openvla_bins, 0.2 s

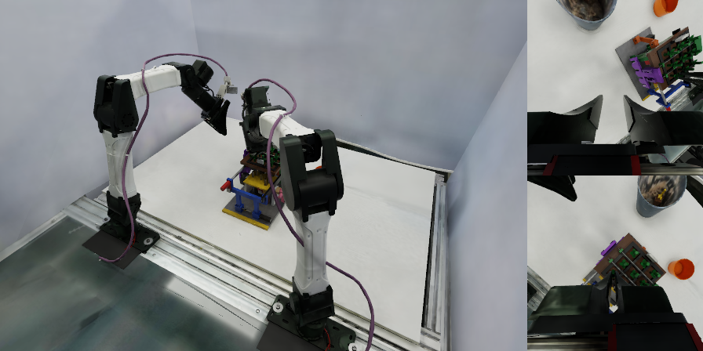R -31 -81 894, -20 9 98, 96 -19 21, 5. L -152 -170 1006, 64 53 56, 47 31 -83, 44. Camera 692, -1 -77 -63

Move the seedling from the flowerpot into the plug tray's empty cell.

129 128 128 128 128 128 0 128 128 128 128 128 128 129
